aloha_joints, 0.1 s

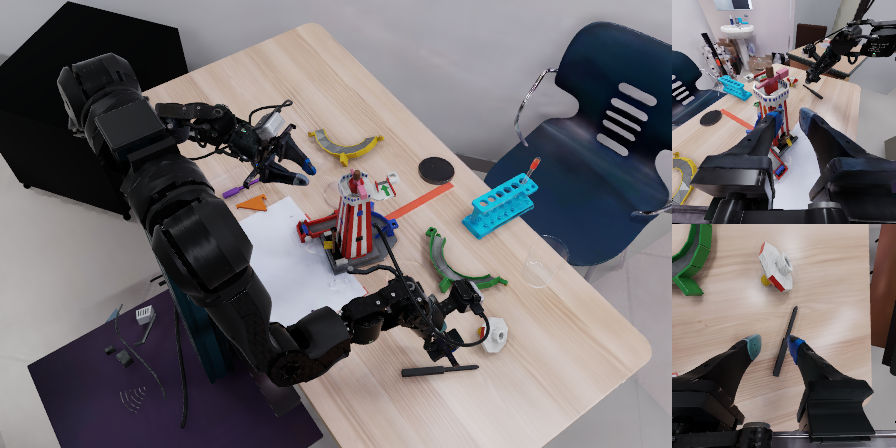R joints 12 25 -2 71 17 -6 -55, 333 -311 74, 43 -21 -88, -20 -97 13, 33. L joints 3 -43 27 103 -30 -31 0, 266 31 231, 47 -86 -20, -88 -48 1, 19. Camera -98 -572 1094, 33 47 -82, 83 -56 1
[0.051, -0.758, 0.468, 1.803, -0.523, -0.540, -0.007, 0.20, 0.214, 0.430, -0.041, 1.232, 0.292, -0.106, -0.962, 0.35]

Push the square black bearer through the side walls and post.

[0.051, -0.758, 0.468, 1.803, -0.523, -0.540, -0.007, 0.22, 0.227, 0.447, 0.024, 1.249, 0.347, -0.151, -1.116, 0.35]
